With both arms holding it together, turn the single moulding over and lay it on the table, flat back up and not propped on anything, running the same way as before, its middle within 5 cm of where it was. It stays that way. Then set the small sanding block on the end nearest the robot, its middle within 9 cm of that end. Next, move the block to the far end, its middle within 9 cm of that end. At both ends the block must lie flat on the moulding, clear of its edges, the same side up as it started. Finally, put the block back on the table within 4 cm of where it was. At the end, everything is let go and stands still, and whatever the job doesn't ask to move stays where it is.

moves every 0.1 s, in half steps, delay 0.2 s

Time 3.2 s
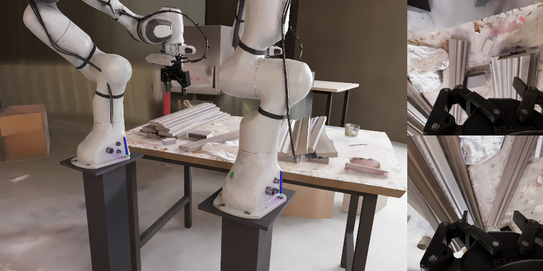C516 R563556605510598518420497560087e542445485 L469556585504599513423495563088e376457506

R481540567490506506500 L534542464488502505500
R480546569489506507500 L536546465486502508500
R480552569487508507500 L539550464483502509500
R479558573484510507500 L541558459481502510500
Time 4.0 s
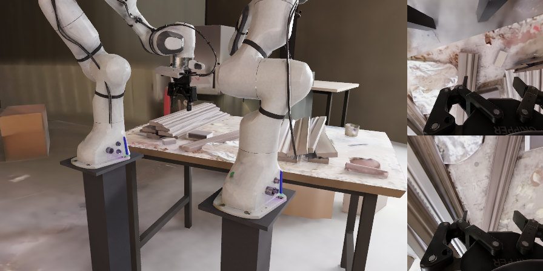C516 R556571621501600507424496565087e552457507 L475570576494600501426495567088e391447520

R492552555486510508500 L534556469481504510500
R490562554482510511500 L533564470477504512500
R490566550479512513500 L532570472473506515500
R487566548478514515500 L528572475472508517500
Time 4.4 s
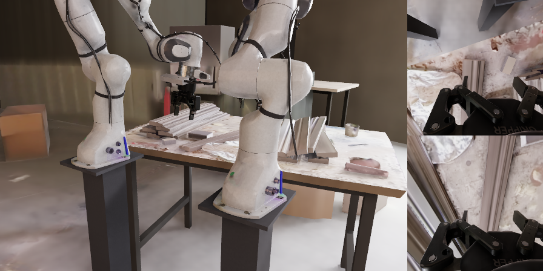C516 R554582628496600499426498567087e555468519 L477580572487599492428496569088e405443531

R487550543484512512500 L526558483477508512500
R488546537490510510500 L521554491483506509500
R489540528493508508500 L516548500491504504500
R489532519494506506500 L510542506495504502500
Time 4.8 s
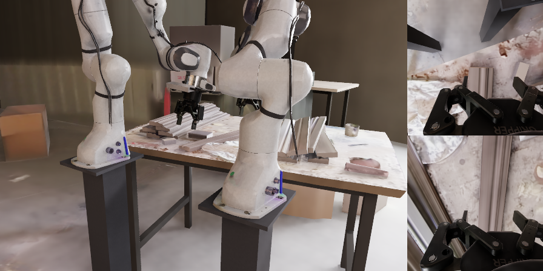C516 R554590631491599491429500570087e557477526 L479588568480596482430498571088e416442541

R489526515495506504500 L505536507
R490522513496506502500 L504530509497504501500
R491516511496506502500 L503526511
R491514511496506502500 L502522513
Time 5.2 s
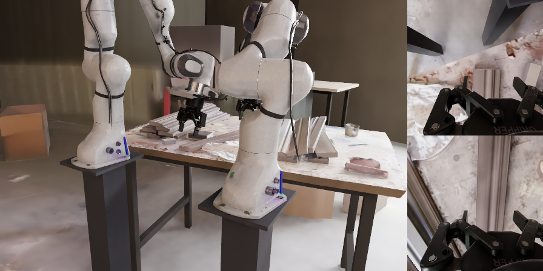C516 R553597633489599489429500571087e558483530 L481595567478595479430500571088e424443548

R493514512498506503500 L502522513
R493514512498506503500 L501522514499504502500
R494512510498506503500 L502520513
R494508510 L501514514
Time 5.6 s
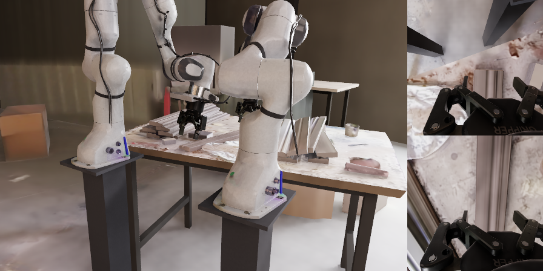C516 R553600634488599488430500571087e558485531 L481598566478595478430500571088e427444550

R494502510 L501510514
R493498512 L501506514
R491496511 L501502514
R493496508 L500502516
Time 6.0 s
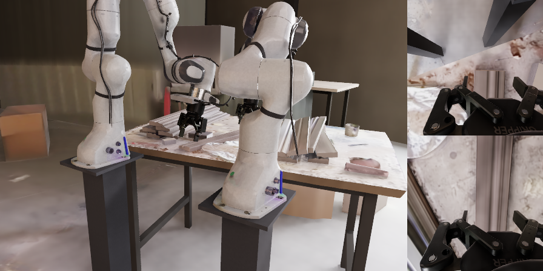C516 R553602634488598488430500572087e558487532 L481600566477594477430501571088e429445552

R495498504 L498502515
L499502513
L500502509
hold
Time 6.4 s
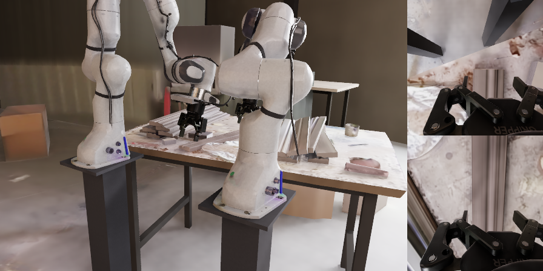C516 R552601635487598488431500573087e557487533 L481600567477595477431500572088e429445553

hold
hold
hold
hold
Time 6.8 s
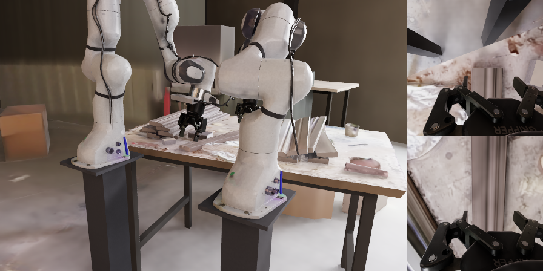C516 R552601635487598488432500573087e557488533 L481600568477595478431500572088e430445553

hold
R504502505500498500500 L503502499
R508506509499498497500 L506506501
R508512509 L503512502
R507516508 L502516501
R502520504 L500520500
R500522500 L498520499
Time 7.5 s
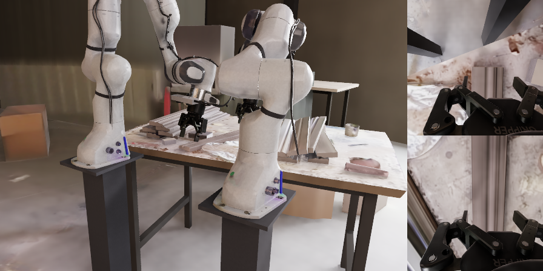C516 R553602636487598487432500573087e557489533 L482601569477595478431500572088e430445554

R502520501 L499520497
R503520502 L499518497
R504520505 L501518498
R505522507 L501520498
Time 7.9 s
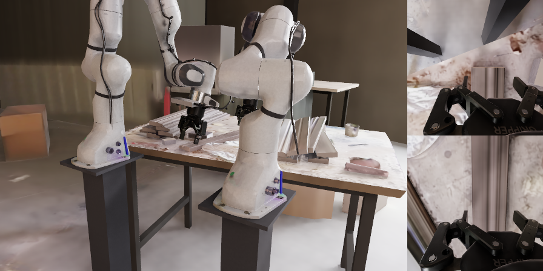C516 R552604635486598486432501573087e557490534 L481604569477595478431500573088e433446556

R504518509504498498500 L501516498
R504520509505498496500 L502516497
R506520510505498496500 L505516496
R506520510505498496500 L505516496
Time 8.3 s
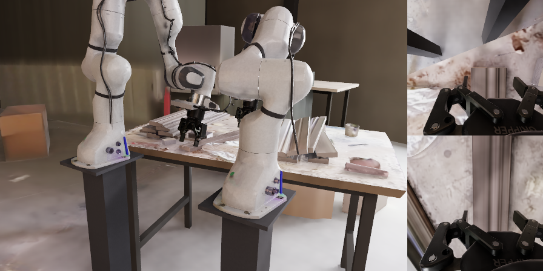C516 R552606634486598485432501573087e557491534 L481606569477595478432501573088e435447558

R504516509505498496500 L502512497
R504510509504498498500 L502506497
R504506509504498498500 L502502497
R506504510505496496500
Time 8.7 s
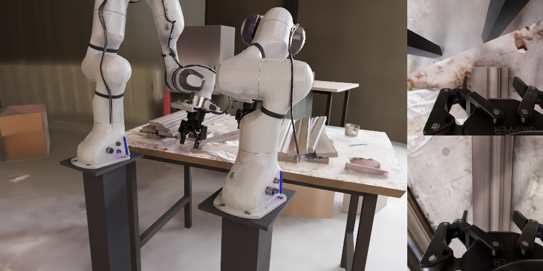C516 R552608634486598486432501573087e557492535 L482608568477595477432501573088e436448560

R504504509505496496500
R504504509504496498500
R505504507 L500498496
R505504503 L500498496
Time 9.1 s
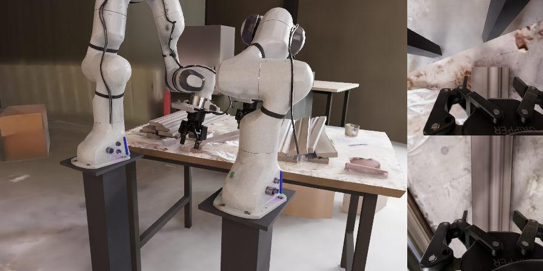C516 R552609635487598486432501573087e557492535 L482609569477595477431501573088e437449560

R505504503 L500498496
R506502501
hold
hold
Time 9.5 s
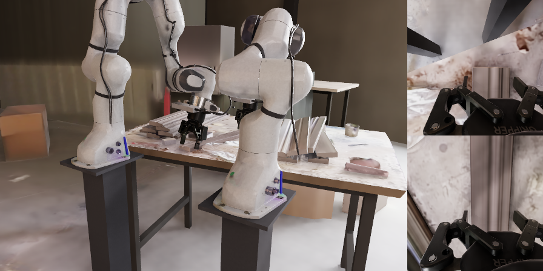C516 R552609636487598487432501573087e557493535 L482609568477595478431500572088e437449560

hold
hold
hold
hold
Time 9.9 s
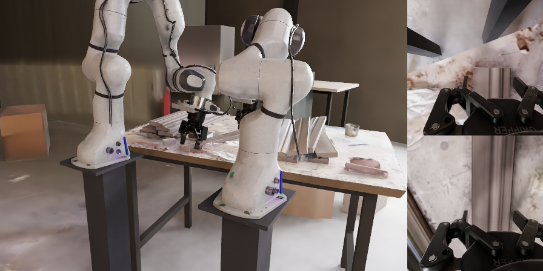C516 R553609636488598487431501572087e557493535 L482609568477595478431500572088e437449560

R498500499500502500460 L497498501500500500460
R498500499500502500460 L497498501500500500460
R498500499500502500460 L497498501500500500460
R498500499500502500460 L497500501500500500460
R498500499500502500460 L497500501500500500460
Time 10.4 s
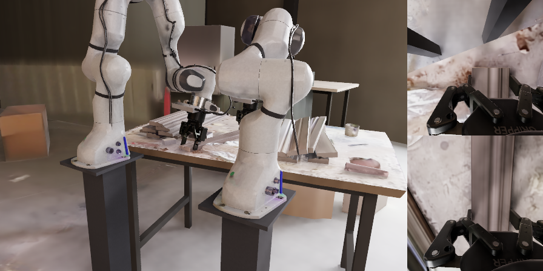C516 R553609636488598487431501572074e557493535 L482609568477595478431500572074e437449560

R498500499500502500460 L497500501500500500460
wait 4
R499478497 L498478499
R500456496 L498456499
R504428489493502492490 L501426494492500491490
R508400482484502484490 L503400486484502484490
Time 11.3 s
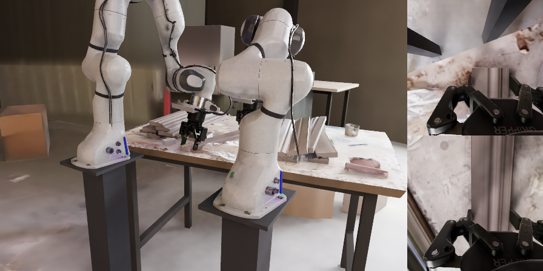C516 R553609636488598487431501572074e557493535 L482609568477595478431500572074e436448559

R513380468473504475490 L506384478474504474490
R516370463468506468490 L507378476469504466490
R522374453462508465490 L504384472463508463490
R526382446461510464490 L503392470462510462490
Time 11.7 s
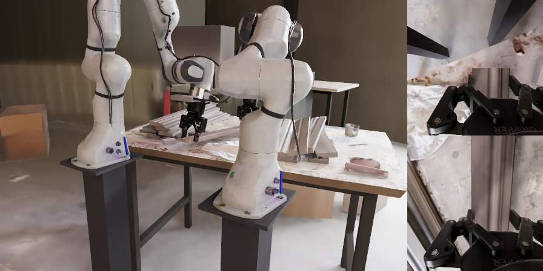C516 R555600633495598480432511572074e554490535 L483598566483594470432511573074e428445552

R533394434459512463490 L509400464460512461490
R541400424458514465490 L514408459459512463490
R548410415457516466490 L518414453458514465490
R552414408457516466490 L521418450458514465490
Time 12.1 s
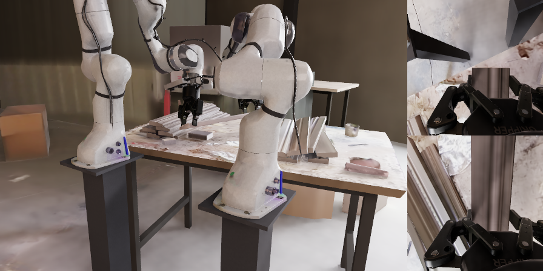C516 R558584625510592462440536571074e548489536 L483583562496588453440536571074e416442543

R554424409459516470490 L525426448460514468490
R555430411463514472490 L529432449463512472490
R550438420467512477490 L528440454468510475490
R551442418469512478490 L530444450467510477490
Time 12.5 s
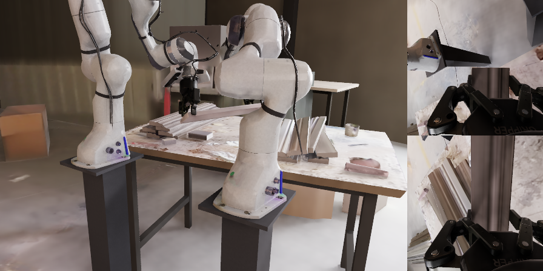C516 R564574612519580443452558566074e545490536 L484573555505577437452557567074e411441541

R553442415469510478490 L532446447467510477490
R555442411469510478490 L535448442466512479490
R555444407469510478490 L538450437466512479490
R558444402469510478490 L538454432466514479490
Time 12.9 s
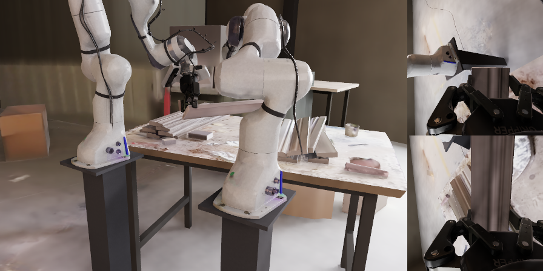C516 R569568601521569431462571559074e544490536 L486566549509567426461571559074e410441542

R558444397470510476490 L539458430466516479490
R547452421477506480490 L531468444475514484490
R546454418479506481490 L532470443474514485490
R549454413477506480490 L534468436472514484490
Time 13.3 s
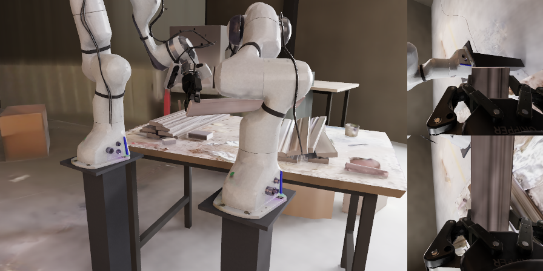C516 R575563590522557421470581550074e545489536 L490561542512556418469581551074e412441543

R554450400472506480490 L540464426469514482490
R545456420478504483490 L533470441474512485490
R545458415479504484490 L534472436474512485490
R548458410478504483490 L537470431474512485490
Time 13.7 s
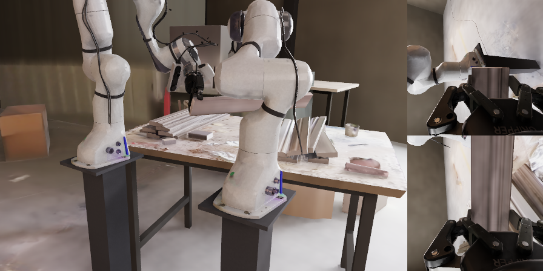C516 R580560580523547414476588542074e546485534 L493558535511547412476587543074e415442545

R553454399474504481490 L541466420470512483490
R544460417479502484490 L535472435476510486490
R546460414479502484490 L538474429476510486490
R547460409479502484490 L541474424474508485490
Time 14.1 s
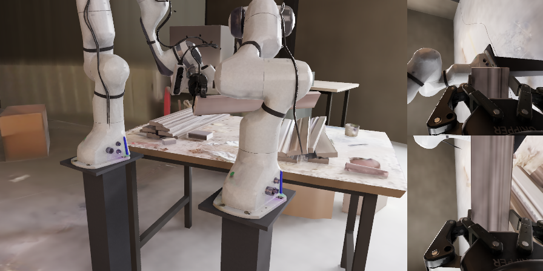C516 R584557570523537410482593533074e546482532 L497555527511537408481592535074e419442547

R554458397475502484490 L545472413470508483490
R543464416480502486490 L537476431476508486490
R545464413480502486490 L538476425476508486490
R547464409478500485490 L541476420476506486490
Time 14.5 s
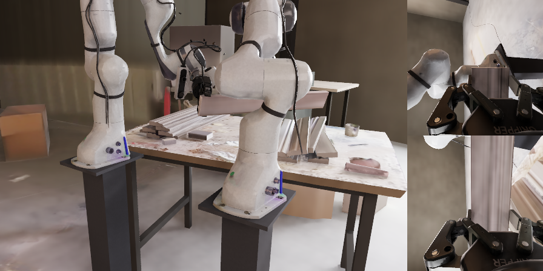C516 R589555560523527406487596524074e547478529 L501553518511528404486596526074e423443549

R553460399477500484490 L548474407472506484490
R543464416482500487490 L538478425477506487490
R532468440488500489490 L527482449483506490490
R521472463493498492490 L517486470489504491490
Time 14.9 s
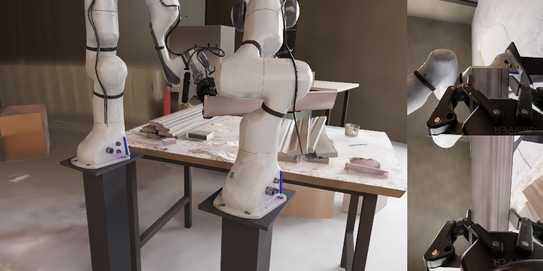C516 R594554550523517404491598515074e548476527 L505551509511518402491598517074e428444550

R515474478497496494490 L513486482492502493515
R513474485497496494490 L512484484491502495515
R513474485498496496490 L512484484491502495515
R509478484 L512486486493500496510
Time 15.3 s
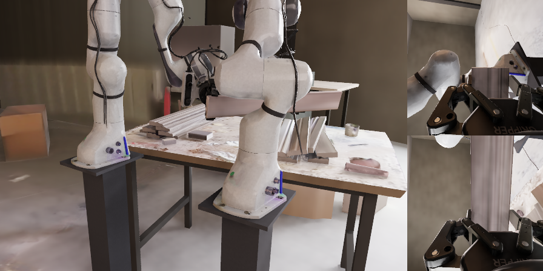C516 R596553546523513404494599512074e548474526 L507551506509515402493599515076e430445551

R499484486 L516494495495498497500
R493488489499502506490 L515500502
R492492493499502506490 L509504505
R495496497 L506504506
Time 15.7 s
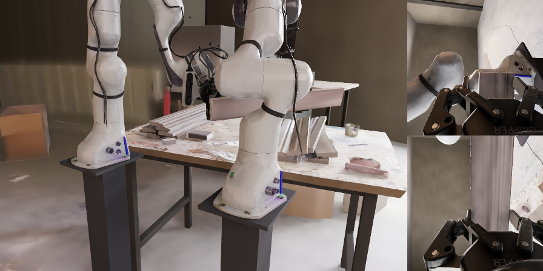C516 R598551544525512404497599512074e548473525 L507549503508513401495599512089e431445551

R496500500 L504504505
R495504502 L502502505
R496504502 L500500504
R496504502 L529500514501492498500
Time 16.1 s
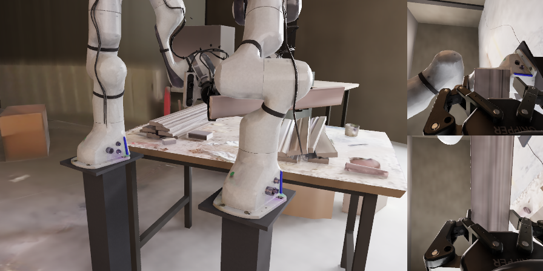C516 R598549543525512404496599512074e548471524 L508549503509512401495599511089e432446551

R496504502 L556500523501484498500
R496504502 L556502523503484499500
R496504502 L568508527504482500500
R496504502 L577512530504480500500
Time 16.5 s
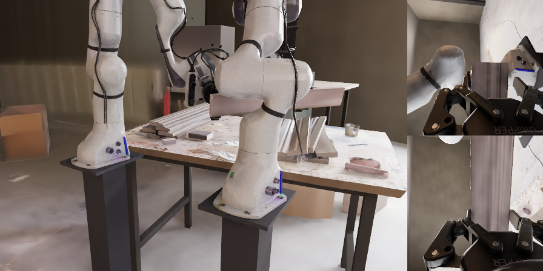C516 R598549543525512404495599511074e548471524 L512548505513510401495599510089e433446552

R498502503 L564512525504484500500
R498502503 L567512524503484502500
R500502504 L565510523503484502500
L565510523505482503500
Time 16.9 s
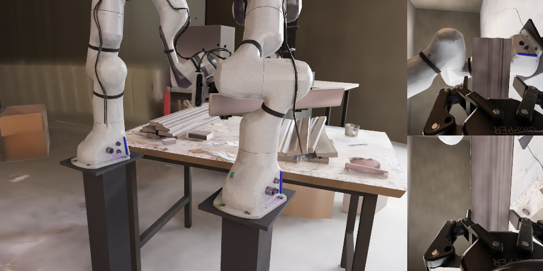C516 R597550543525512404494599511074e548471524 L522548509522510403496599510089e435447554

L546510517505488503500
L539510513505490503500
L535508511504492505500
L535508508504490505500
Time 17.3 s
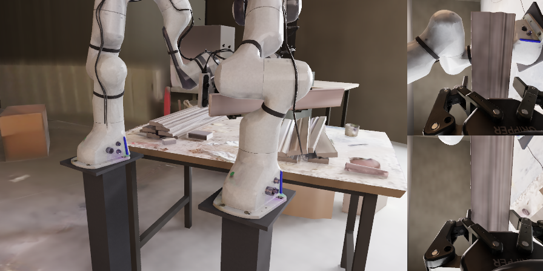C516 R598550543524512404494599511074e548472524 L530549512530511405497599510089e438448555

L533508507504492505500
L528508504504492505500
L524508502504494505500
L524508502504494505500
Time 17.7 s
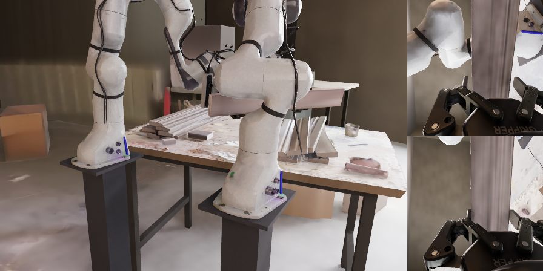C516 R598550544524512404495599511074e548472525 L535549514534511406497599510089e439449556

L523508499504494505500
L522508498504496505500
L514508496504498505500
L510508494504498505500
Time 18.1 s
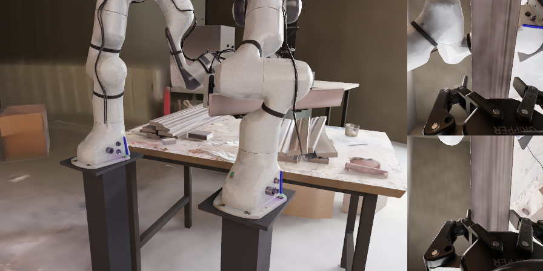C516 R598550544524512404495599511074e548472525 L538549515537511408497599510089e439449556

L507508495503498506500
L506508494503500506500
L504508493504500505500
L504506493504500505500
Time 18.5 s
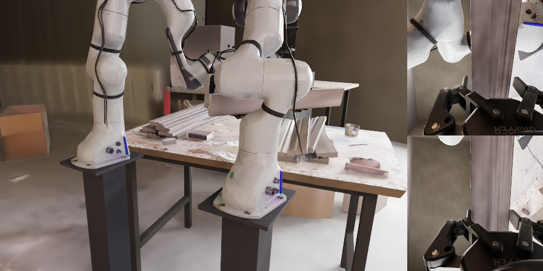C516 R598550544524512404495599511074e548472525 L539549516537510408497599510089e440449557

L504506493
L501502494
L500500496
hold
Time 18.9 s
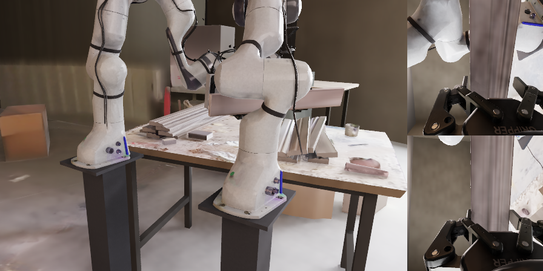C516 R598550544524512404495599511074e548472525 L539550515537512408496599511089e440449556

hold
hold
hold
L499498502500500500460
L499498502500500500460
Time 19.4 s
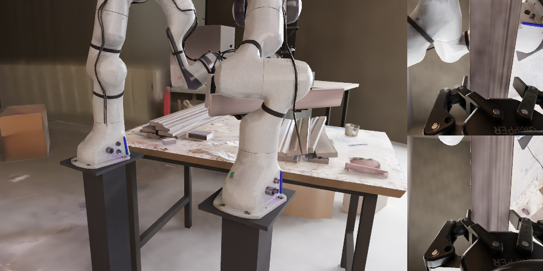C516 R598550544524512404495599511074e548472525 L539550515537513408495599512089e440449556

L499498502500500500460
L499498502500500500460
L499498502500500500460
L499498502500500500460
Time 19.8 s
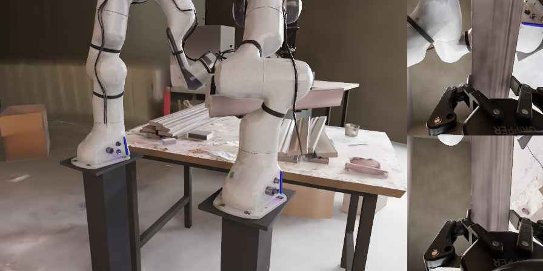C516 R598550544524512404495599511074e548472525 L539550515537513408495599512074e440449556

hold
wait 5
R499498497500500500514
R499498497500500500514
R499498497500500500514
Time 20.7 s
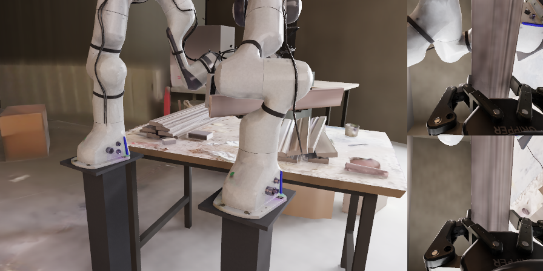C516 R598550544524512404495599511074e548472525 L539550515537513408495599512074e440449556

R500500500500498500510
R501506503 L498498496
R502506501 L497498498
R503506502 L498498496
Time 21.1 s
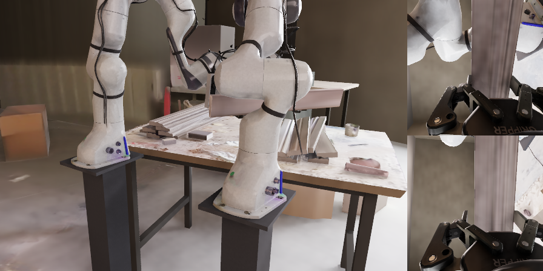C516 R597549544524511403495599510088e548472525 L539550515537513408494599511074e440449556

R503506502 L498498496
R503506502 L498498496
R503506502 L498498496
R503504502 L498498496
R493502524503500499500 L498496499
R483500546
R477494556515502506500 L500496500
R476490562528504511500 L500496500
R479486553538506519500 L500496500
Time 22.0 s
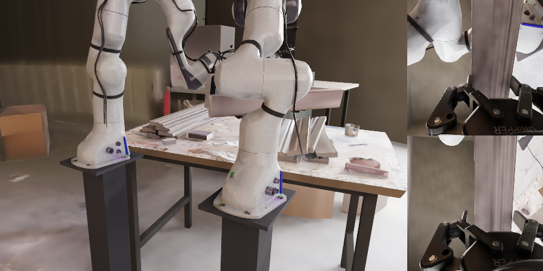C516 R596549545525513404494599512088e548472524 L539550515537513408494599511074e440449556

R488482537546506524500 L500496500
R495478520550506526500
R502478505551508527500
R503482490551506527500
